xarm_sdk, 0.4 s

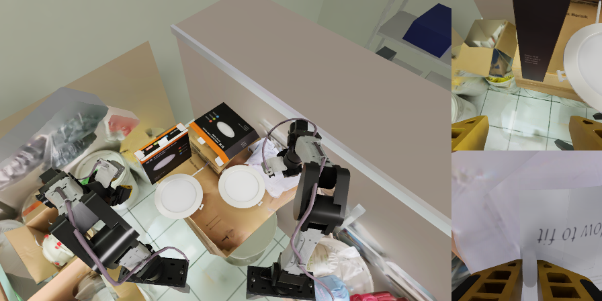R 378 -217 53, 10 4 -99, 93 35 11, 8. L 239 344 122, 64 -38 -67, -51 -86 0, 61. Camera -84 -12 890, 53 2 -84, 9 -100 3
right.set_servo_cartesian([377.5, -217.5, 53.2, 173.9, 0.1, 110.6])
right.set_gripper_position(75)
left.set_servo_cartesian([239.4, 343.7, 122.1, 179.8, -47.7, -30.4])
left.set_gripper_position(553)

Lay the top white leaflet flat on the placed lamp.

right.set_servo_cartesian([372.2, -220.0, 73.1, 172.9, 0.2, 110.8])
right.set_gripper_position(0)
left.set_gripper_position(558)
